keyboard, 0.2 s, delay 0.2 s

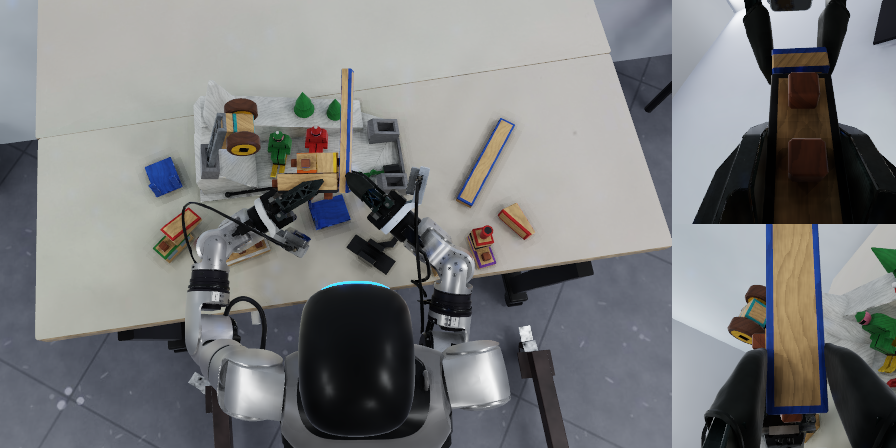R 23 851 355, -73 -18 66, 16 89 43, 31. L -30 862 347, 85 -31 43, 11 90 43, 31. Camera 1013, 0 95 31, 100 0 0

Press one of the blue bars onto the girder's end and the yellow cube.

R> d4 s1 x13 L> x14
